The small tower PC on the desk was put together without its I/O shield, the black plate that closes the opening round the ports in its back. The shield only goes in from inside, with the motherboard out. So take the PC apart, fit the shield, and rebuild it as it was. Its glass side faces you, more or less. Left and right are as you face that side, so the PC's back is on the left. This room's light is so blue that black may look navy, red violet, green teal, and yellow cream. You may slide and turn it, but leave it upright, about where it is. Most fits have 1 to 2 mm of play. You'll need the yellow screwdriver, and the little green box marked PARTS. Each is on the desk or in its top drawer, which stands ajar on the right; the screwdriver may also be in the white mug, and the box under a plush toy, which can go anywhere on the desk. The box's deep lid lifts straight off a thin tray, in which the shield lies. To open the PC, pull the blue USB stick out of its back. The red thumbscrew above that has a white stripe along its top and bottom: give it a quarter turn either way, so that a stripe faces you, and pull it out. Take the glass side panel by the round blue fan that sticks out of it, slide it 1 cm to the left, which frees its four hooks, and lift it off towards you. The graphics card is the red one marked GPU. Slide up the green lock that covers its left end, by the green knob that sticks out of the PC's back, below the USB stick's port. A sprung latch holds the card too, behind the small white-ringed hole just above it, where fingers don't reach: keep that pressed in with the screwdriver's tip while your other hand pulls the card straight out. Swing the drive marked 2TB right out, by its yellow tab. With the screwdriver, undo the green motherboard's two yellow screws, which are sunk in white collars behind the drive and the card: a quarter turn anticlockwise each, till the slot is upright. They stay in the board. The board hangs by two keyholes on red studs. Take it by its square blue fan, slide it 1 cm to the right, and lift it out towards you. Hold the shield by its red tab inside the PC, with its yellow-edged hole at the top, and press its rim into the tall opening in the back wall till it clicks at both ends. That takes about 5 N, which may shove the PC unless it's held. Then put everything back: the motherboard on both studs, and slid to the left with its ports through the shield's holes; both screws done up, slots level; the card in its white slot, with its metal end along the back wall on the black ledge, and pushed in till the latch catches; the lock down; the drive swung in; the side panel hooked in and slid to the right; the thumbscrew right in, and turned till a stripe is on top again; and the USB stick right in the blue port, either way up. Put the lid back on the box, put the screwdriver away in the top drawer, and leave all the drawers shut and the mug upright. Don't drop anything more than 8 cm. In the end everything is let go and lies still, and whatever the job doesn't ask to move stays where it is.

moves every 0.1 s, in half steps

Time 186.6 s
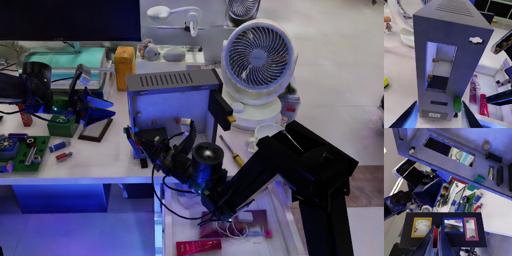C539 R476633403422495562517594529004 L459632428595524521525485404045

R530478503466508525497 L514486523544514494500
R533478505466506523498 L509490515530508495500
R532478503464506523498 L505494508516504497500
R524480520472506521498
R513488533479504514498
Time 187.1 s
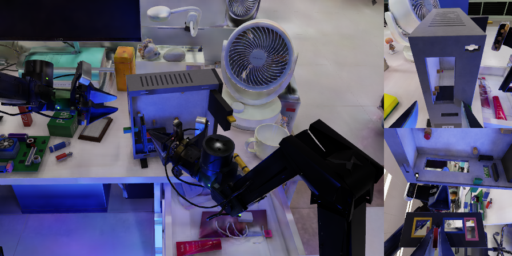C539 R482628405426498567501600505003 L461630430596518520520500402045

R509492537487502509498 L500506500
R503500530492500505498 L500506500
R498502522 L500504502
R498502518
R497500516
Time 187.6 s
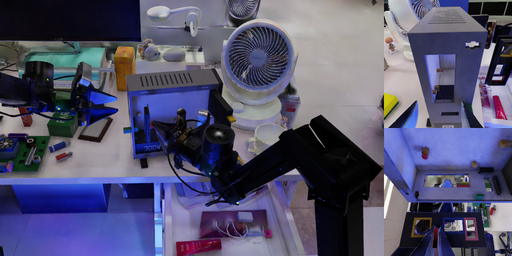C539 R483627412426498568498600500003 L461631430596518520520500402045

R497500516
R499500516
R499500516
R499500510
R498500504
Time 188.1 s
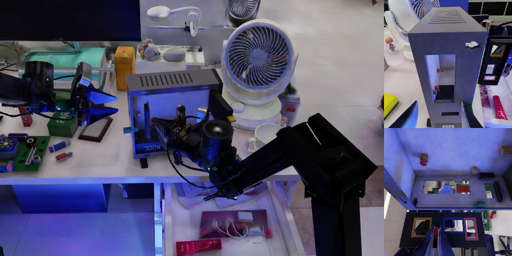C539 R483627414426498568498600500004 L461631430596518520520501402045

hold
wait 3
R494500527
R489500551
R486502562500498496498
R487502557
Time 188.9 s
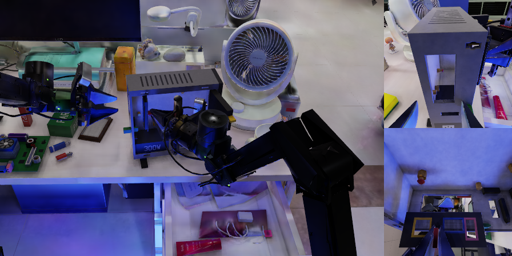C539 R481627424426498567498600500004 L461631430596518520520501402045

R489504537
R491504529
R490502527
R492500527
R494500523500498498498
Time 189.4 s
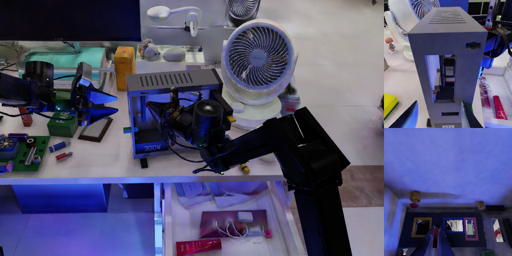C539 R479628432425499567499600500004 L461631430596518520520501402045

R495500514
R493500509
R489500507
R489500509
R486498503
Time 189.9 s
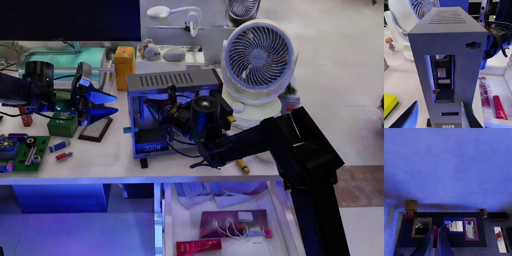C539 R477628434425500566499600499004 L461631430596518520520501402045

R486498499
R490498497
R496498498
hold
hold
R496500500 L510500501
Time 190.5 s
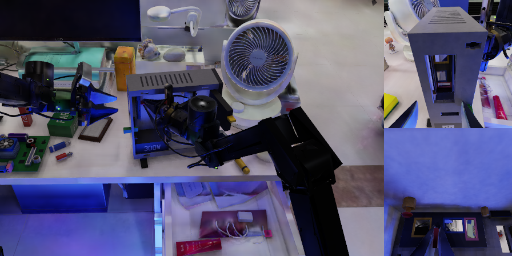C539 R475628434424500566499600499004 L461631430596518520520501402045

R492500499 L522500502
R488500497 L528502503498498498500
R488498497 L527504506
R492498499 L517502508
R492500501 L511502507
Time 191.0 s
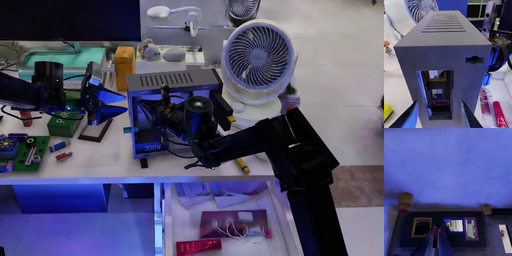C539 R473628433425500566500600499004 L467630431597516519520500402045

R494500501 L505504506
R494500499 L500506504
R494498499 L500506504
R492498499 L500506504
R489498495 L500506502
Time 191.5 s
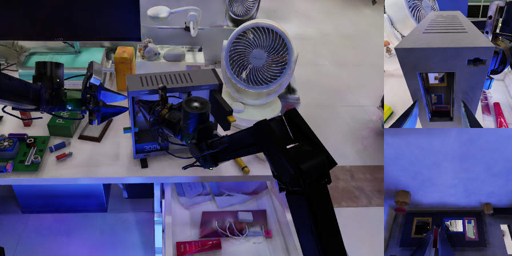C539 R472628433425500566500600499004 L467630431597516520520499402045

R489498491500498500498 L500504502
R487500489500494500498 L500504502
R485500485500492500498
R480500482500490500498
R478500478500490500498
R474500474500488500498
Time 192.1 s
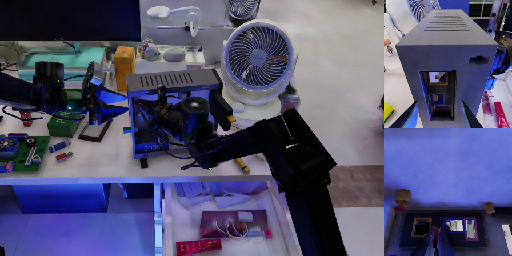C539 R472628433425500566499600499004 L467631431596517521521499402045

R469500473500486500498
R467500469500484500498
R462500463500482500498
R458500460500480500498
R456500456500478500498
R452500454500476500498
R449498452500474500498
R451500450500474500498
R447500447500472500498
R449500446500472500498
R449500446500472500498
R449500448500472500498
R449500446500472500498
R449500446500472500498
R449500446500472500498
R449500448500472500498
R449500448500472500498
R449500446500472500498
R449500446500472500498
R458500458500478500498
R467500467500482500498
R476500476500486500498
R482500484500492500498
R491500493500496500498
R500500502500502500498
R498500502500502500520
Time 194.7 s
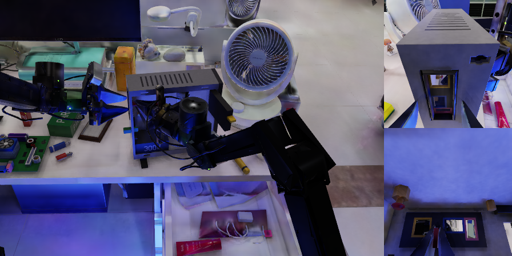C539 R471628432425500566499600500006 L467631431596517521521499402045

R498500500500500500520
R498500500500500500514
R498494498
R498492498
R500492498
R500492498
R511494487
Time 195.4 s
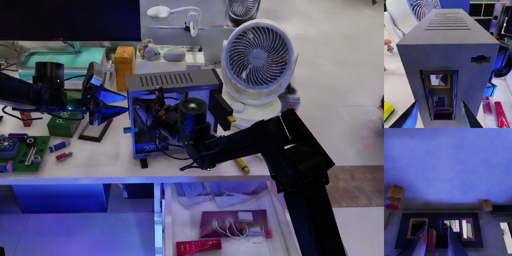C539 R471629432425501566500600499021 L467631431596517521521499402045

R524494476
R532496455
R533496445
R529496445
R517496466
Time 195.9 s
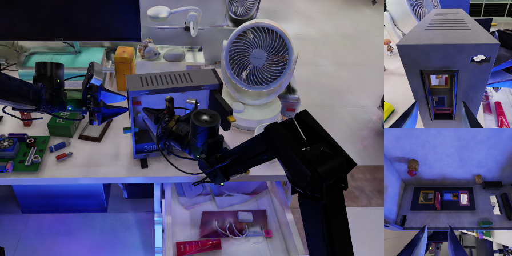C539 R477628422424500565499600500021 L467631431596517521521499402045

R516498474
R516502474
R516502472
R512500477
R510502483
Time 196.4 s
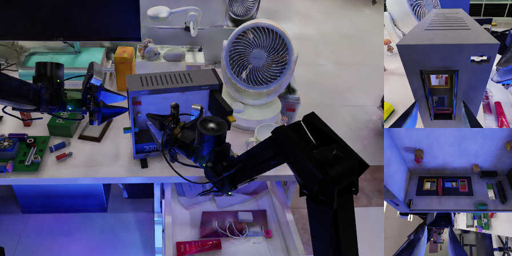C539 R480628416424499565499600500021 L467631431596517521521499402045

R511502485
R511502485
R509502485
R509502485
R507504489
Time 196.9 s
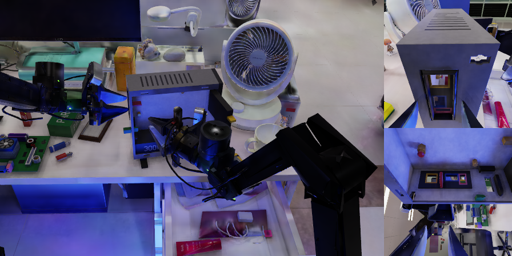C539 R481628412424499565499600500021 L467631431596517521521499402045

R504502496
hold
hold
R504502500
R504502500
hold
R502504502
R502504502
R502504502
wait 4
R508510477503502488500 L470504497498496502500
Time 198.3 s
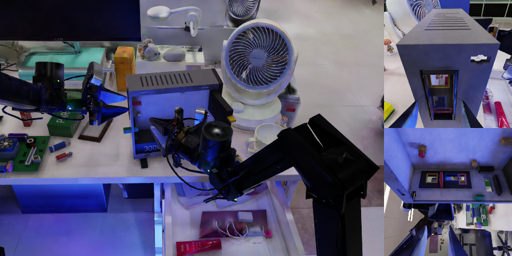C539 R482628411425500566500600500021 L467631431596517521521499402045

R518518456508502475500 L441508495494492505500
R516514456510502475500 L433506496494490505500
R527516461513502471500 L438506508493482509500
R539522460515504464500 L451510517489476513500
R551526465518502458500 L450516525484468518500
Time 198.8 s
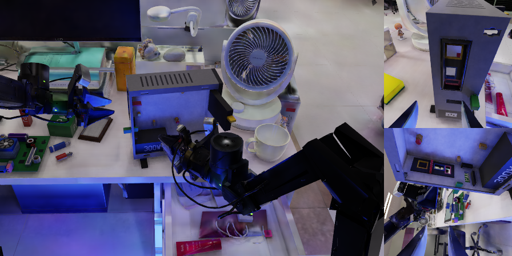C539 R489633401428512568524597508021 L456634432592526530532494406045

R556528475518502458500 L446522525480464518500
R563530486518502458500 L444522525480464518500
R566530494518502458500 L444522525479464516500
R566532502518500456500 L444522525479464516500
R567532506518498456500 L442520525480464518500
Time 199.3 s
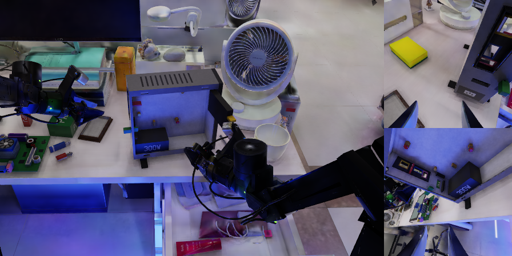C539 R506639400436525573554582520021 L447641437577545546556486418045

R567534510516498458507 L442518525480464518505
R566534514516498458507 L442516525482464518505
R539522508512496473500 L457508518489474511500
R537522513512496473507 L457508518489474511521
R546526518515496466506 L452512521485470513521
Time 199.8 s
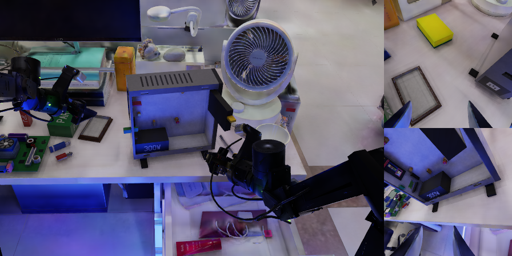C539 R519645403444533576574561528032 L439644442560559554574485434064

R536522515510498475500 L459508516489476509511
R536526515510496473500 L457514516487476509515
R546532522513496467500 L452520519483470514515
R557538531516498460500 L442522523482464518509
R555534533518496460500 L442524521480464518500
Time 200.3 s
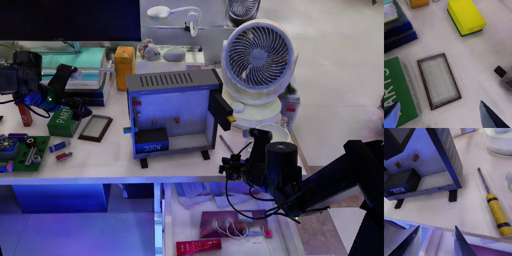C539 R531653408453540579587537533033 L431648446542571556587488452084

R553530535520496460500 L442524521479464516500
R551528533519494462500 L444524519479464516500
R530516523514496475500 L457516512487474511500
R526512520512496479500 L461512508489478509500
R526512520512496479500 L463510509489478509500
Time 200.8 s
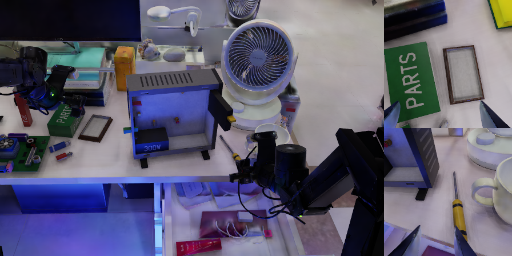C539 R542660414461541582592512537033 L423652450523581553595492471085

R530516517510498479500 L463510509491478509500
R522512516510498483500 L467510507491482507500
R511506511507498489500 L472506505494488505500
R505500508504498496500 L472506505494486505500
R498498504 L470506507495486507500
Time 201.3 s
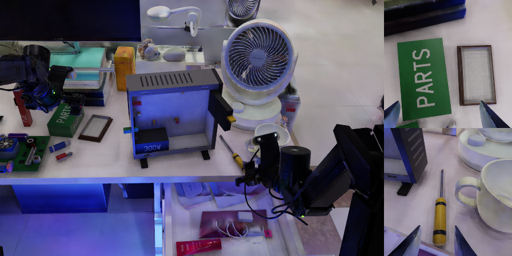C539 R546662416465541584592500538033 L420654452514585551598495480085

L469506507493484507500
L470506505493486507500
L470506503493486507500
L470506505495484507500
R496498500 L474504502496488504500
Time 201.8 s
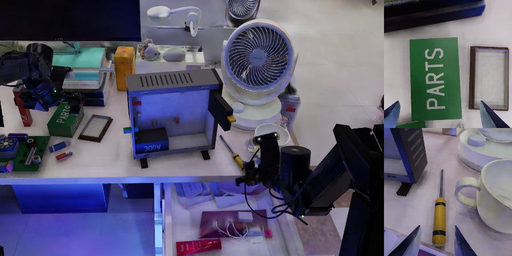C539 R546662416465541584592500538033 L417656453507588547599499488085

L480502500498492502500
L484500499
L484498501
L484498499
L484498499
L488498499
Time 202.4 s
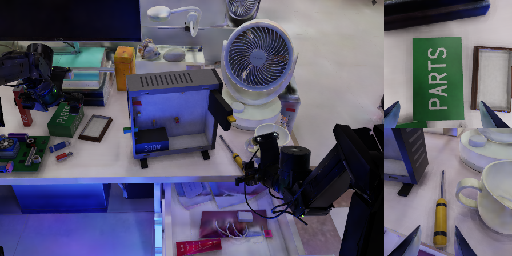C539 R546662416464541584592500539033 L416656453505588547599500489085

L490498499
L494498501
hold
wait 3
L501514510
L502530518
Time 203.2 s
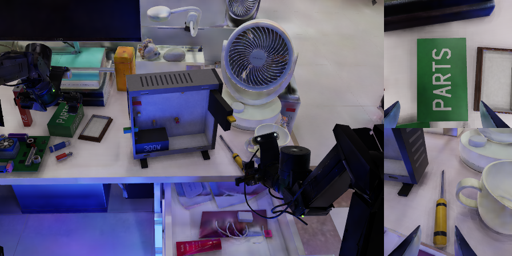C539 R546662416464541584592500539033 L415657454505588547600500490085

L502544524
L502544526
L503538528
L503536528
L504522520502500500490
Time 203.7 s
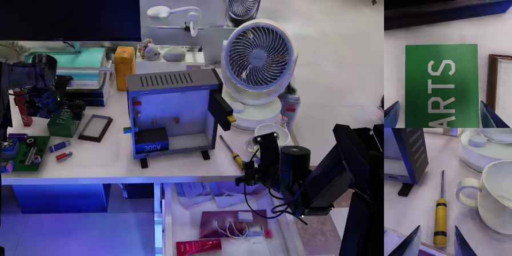C539 R546662416464541584592500539033 L415667459505589546600500491083

L503510510502500500490
L503498506504500500494
L502498504
hold
hold
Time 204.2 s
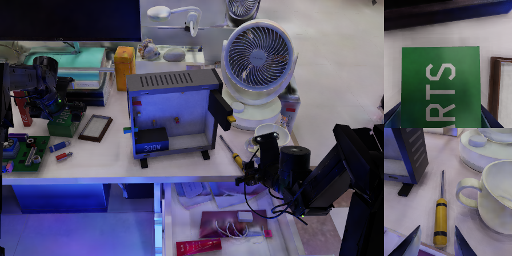C539 R546662416464541584592500539033 L415668459505588547600500491075

L502498502502500500460
L502498502500500500460
L502498500500500500460
L500498500500500500460
L500498500500500500460
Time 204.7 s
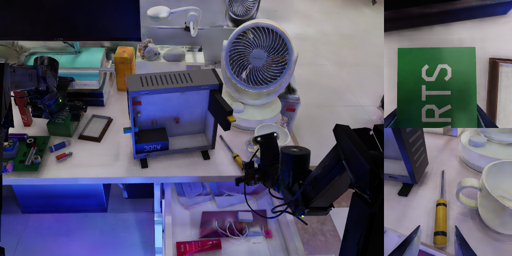C539 R546662416464541584592500539033 L415668460505588547600500491068

L508472495
L517448492500504500490
L540452478502508500490
L557474463500510500490
L560496456498510500490
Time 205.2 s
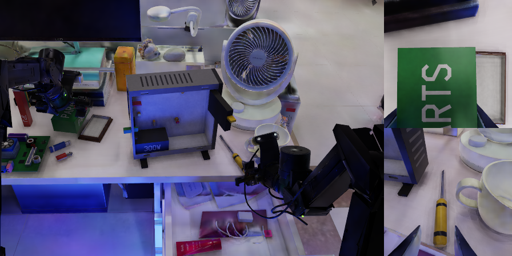C539 R546662416464541584592500539033 L423661454507588546599499486068

L540500472
L528496479502502500490
L524496480
L524496480500502500490
L525496484
